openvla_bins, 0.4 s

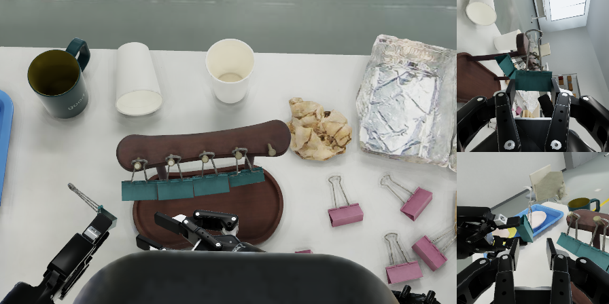R -96 103 963, -87 -36 34, 49 -62 61, 39. L -167 100 975, 55 -72 43, 23 -36 -90, 50. Camera 1149, 0 -35 -94

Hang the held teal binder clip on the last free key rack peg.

116 127 127 143 136 108 116 132 125 124 101 150 82 25
